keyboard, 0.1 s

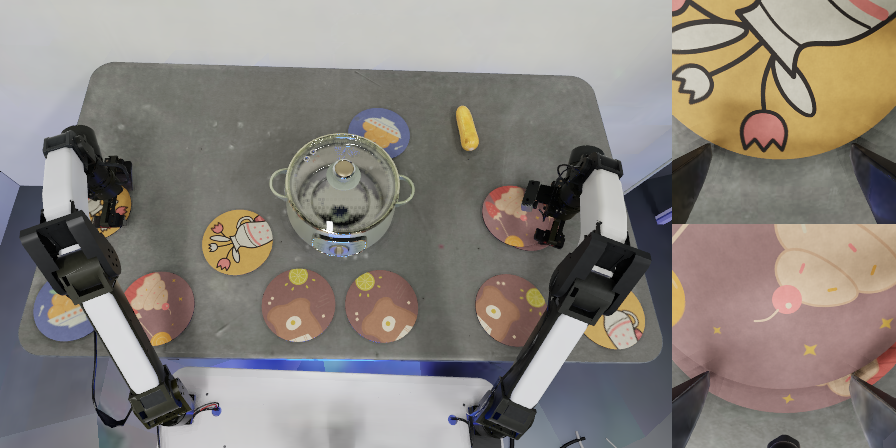R 526 925 394, 9 100 -4, 44 0 90, 88. L -454 930 432, 2 100 0, -4 0 100, 88. Camera 944, 3 92 39, 100 -3 0

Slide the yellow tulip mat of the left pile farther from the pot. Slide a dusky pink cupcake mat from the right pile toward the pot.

L> d1 r10
